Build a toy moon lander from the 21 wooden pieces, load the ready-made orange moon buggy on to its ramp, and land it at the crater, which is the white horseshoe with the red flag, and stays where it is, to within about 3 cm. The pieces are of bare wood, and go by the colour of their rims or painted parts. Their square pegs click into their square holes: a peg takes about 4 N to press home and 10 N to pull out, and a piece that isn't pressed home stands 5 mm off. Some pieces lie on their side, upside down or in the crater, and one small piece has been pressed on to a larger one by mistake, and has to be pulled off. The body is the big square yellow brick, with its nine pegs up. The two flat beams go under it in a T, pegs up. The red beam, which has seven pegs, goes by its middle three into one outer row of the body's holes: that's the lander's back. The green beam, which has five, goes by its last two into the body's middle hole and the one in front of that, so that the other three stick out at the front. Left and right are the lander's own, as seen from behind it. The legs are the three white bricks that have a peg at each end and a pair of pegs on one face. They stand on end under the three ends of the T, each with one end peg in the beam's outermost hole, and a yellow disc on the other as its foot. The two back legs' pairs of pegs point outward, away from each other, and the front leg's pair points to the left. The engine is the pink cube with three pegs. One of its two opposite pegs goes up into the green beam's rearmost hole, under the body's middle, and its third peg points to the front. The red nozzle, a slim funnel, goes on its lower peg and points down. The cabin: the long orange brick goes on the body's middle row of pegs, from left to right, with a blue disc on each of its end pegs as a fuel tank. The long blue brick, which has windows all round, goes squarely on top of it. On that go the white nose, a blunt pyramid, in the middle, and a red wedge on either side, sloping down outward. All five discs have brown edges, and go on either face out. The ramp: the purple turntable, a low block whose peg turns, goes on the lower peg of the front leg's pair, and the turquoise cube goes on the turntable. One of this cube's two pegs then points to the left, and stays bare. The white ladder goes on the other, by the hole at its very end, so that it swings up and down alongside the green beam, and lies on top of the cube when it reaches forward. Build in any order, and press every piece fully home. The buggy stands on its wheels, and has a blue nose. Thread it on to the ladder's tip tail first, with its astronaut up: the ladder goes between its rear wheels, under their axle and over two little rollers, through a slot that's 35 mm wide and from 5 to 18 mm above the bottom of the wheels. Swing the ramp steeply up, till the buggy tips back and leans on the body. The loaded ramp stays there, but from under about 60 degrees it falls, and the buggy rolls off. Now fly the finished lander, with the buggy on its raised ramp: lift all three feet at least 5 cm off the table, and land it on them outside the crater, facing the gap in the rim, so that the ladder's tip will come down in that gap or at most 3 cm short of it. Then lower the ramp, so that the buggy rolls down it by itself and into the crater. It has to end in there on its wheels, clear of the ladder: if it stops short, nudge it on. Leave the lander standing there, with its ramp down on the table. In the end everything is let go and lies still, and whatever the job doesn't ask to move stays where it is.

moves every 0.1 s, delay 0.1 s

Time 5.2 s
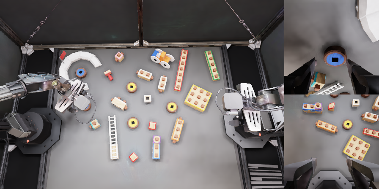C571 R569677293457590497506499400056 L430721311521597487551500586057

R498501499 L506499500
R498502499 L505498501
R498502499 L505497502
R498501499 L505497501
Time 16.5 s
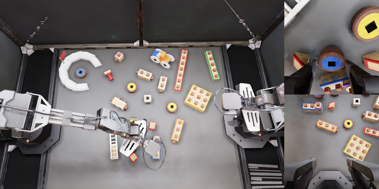C571 R569678292458590496505498400056 L496723271521597489550499587051

L508490499500500497490
L508490499500500497490
L508491499500500497490
L509491500500499496490
L508491499500500497490
L508491499500500497490
L507490499500500497490
L508491499500500497490
L509493498500501496490
L509495498500501496490
L510497498500500496490
L510498499500500496490
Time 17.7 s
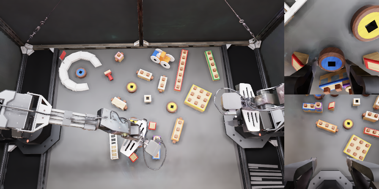C571 R569678292458590496505498400056 L497724271522597489550499587051

L509498499500500497490
L507500498
L506497499
L506496499
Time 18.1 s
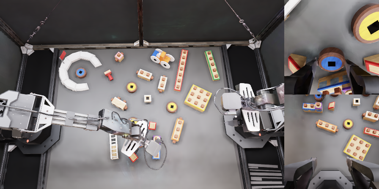C571 R569678292458590496505498400056 L497726271522597489549498587051

L505495499
L506494498
L505494498
L504494499
L505494499
L504495499
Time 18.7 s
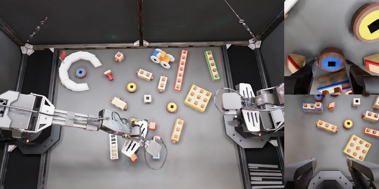C571 R569678292458590496505498400056 L498726271523597489549498587051

L504496499
L503495499
L504495499
L504495500
L503495499
L505494499
L504495499
L504494499
L504493499
L504495500
L505494499
R493502499502495497500 L505490499
R485502499505491496500 L505486500499500497490
R479505499507487494500 L505486499499500497514
R478506498508485493500 L506487499500500496506
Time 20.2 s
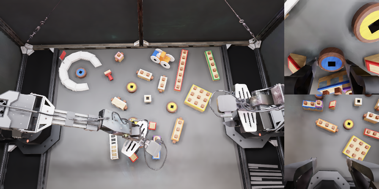C571 R566679293461592497511501401056 L498726270523597489549498587051

R478508498508484492500 L506488500500500496505
R478509496508483492500 L506488501500500496500
R478510496507483492500 L502481504
R478511495507483492500 L500474507500500497500
